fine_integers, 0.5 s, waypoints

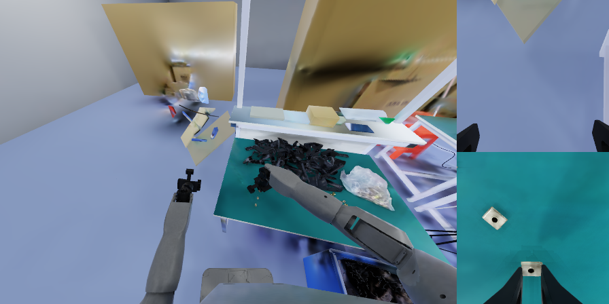R 559 -151 30, -1 -1 -100, 89 46 -2, 14. L 595 305 83, 78 11 -62, 1 -99 -17, 89. Base. Camera 157 60 817, 69 0 -72, 0 -100 0
55880,-15065,3017,-16239,-26798,223,1442,59542,30542,8292,-26943,979,-12861,8907,0,0,0

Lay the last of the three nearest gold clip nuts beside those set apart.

56371,-14445,1879,-16356,-26756,162,1013,59555,30542,8294,-26943,978,-12864,8901,-2,-1,6
